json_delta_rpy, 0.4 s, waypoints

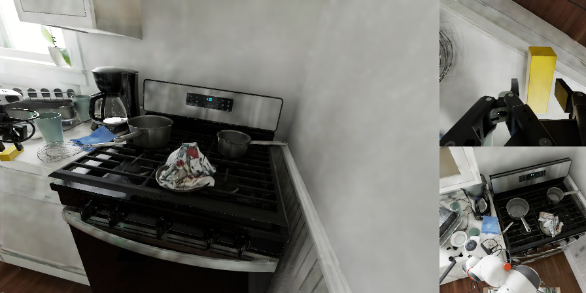R 329 339 36, 12 12 -99, -72 69 0, 46. Camera 132 -582 412, 83 36 -43, 45 -89 12

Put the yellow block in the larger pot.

{"arm": {"position": {"x": 0.0, "y": 4.5, "z": -18.0}, "rotation": {"roll": -0.2, "pitch": 0.5, "yaw": -1.1}}}
